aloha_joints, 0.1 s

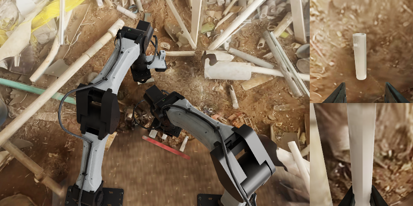R joints 40 109 73 -56 0 62, 252 -15 25, -3 -2 -100, -36 -93 3, 15. L joints -16 137 128 -77 2 58, 460 96 70, 5 -5 -100, -96 -28 -3, 44. Camera 49 17 801, 38 3 -93, 6 -100 -1
[-0.272, 2.393, 2.227, -1.345, 0.040, 1.020, 0.44, 0.703, 1.903, 1.272, -0.973, 0.003, 1.079, 0.16]

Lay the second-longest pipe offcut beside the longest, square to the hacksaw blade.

[-0.281, 2.415, 2.224, -1.307, 0.034, 0.986, 0.44, 0.704, 1.887, 1.250, -0.943, -0.001, 1.088, 0.00]
